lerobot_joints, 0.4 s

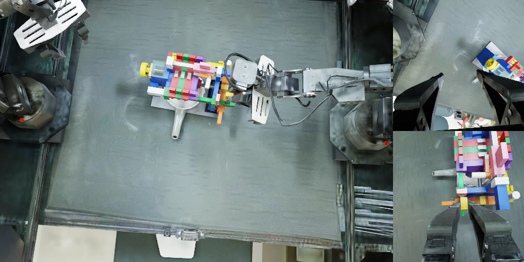R joints -2 -17 39 -11 25 15, 22 -78 184, 9 67 -74, 99 -13 1, 9. L joints 27 -35 25 0 91 -99, 84 292 263, 5 -11 -99, 57 -81 12, 50. Camera -272 -11 1031, 23 1 -97, 7 -100 0
{"right_j1.pos": -1.8, "right_j2.pos": -16.8, "right_j3.pos": 39.3, "right_j4.pos": -10.8, "right_j5.pos": 24.6, "right_j6.pos": 14.7, "right_grip.pos": 15, "left_j1.pos": 26.6, "left_j2.pos": -34.7, "left_j3.pos": 25.5, "left_j4.pos": -0.1, "left_j5.pos": 91.3, "left_j6.pos": -98.8, "left_grip.pos": 79}

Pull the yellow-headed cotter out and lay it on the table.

{"right_j1.pos": -1.9, "right_j2.pos": -17.5, "right_j3.pos": 36.9, "right_j4.pos": -9.2, "right_j5.pos": 27.7, "right_j6.pos": 12.8, "right_grip.pos": 0, "left_j1.pos": 26.6, "left_j2.pos": -34.7, "left_j3.pos": 25.5, "left_j4.pos": -0.1, "left_j5.pos": 91.3, "left_j6.pos": -98.8, "left_grip.pos": 79}
